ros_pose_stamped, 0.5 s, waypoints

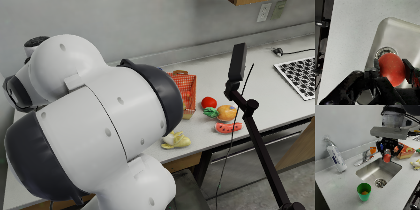R 418 106 212, 0 -2 -100, 97 25 0, 40. Camera -202 0 881, 63 -24 -73, -36 -93 0
pose: {position: {x: 0.4182, y: 0.1056, z: 0.2125}, orientation: {x: 0.613, y: 0.790, z: -0.005, w: 0.007}}
gripper: {position: 0.0397}

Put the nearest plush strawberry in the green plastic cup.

pose: {position: {x: 0.4443, y: 0.2549, z: 0.1525}, orientation: {x: 0.604, y: 0.797, z: -0.001, w: -0.001}}
gripper: {position: 0.0000}
